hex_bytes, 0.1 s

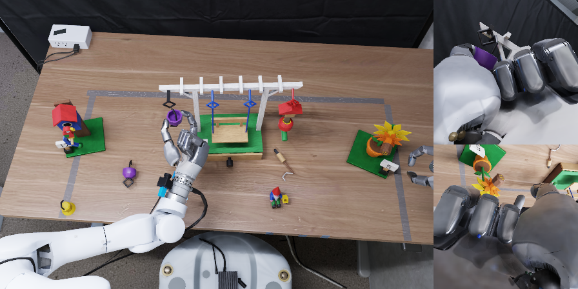R 468 854 347, -50 85 15, -35 -4 -93, 17, tips -44 -153 232, -40 -174 232, -20 -146 137, 1 -146 132, 19 -154 122. L -115 896 510, -45 -49 75, 86 -2 51, 36, tips -36 148 233, -36 196 235, -8 146 136, 12 148 130, 31 153 121. Camera 1133, 0 90 43, 100 0 0

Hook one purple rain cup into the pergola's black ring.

800800800800800800CE48008008008008008008008008008008008008008008007F27FD8217FC8027F4FFF800800800800800800800800800800800800800800800
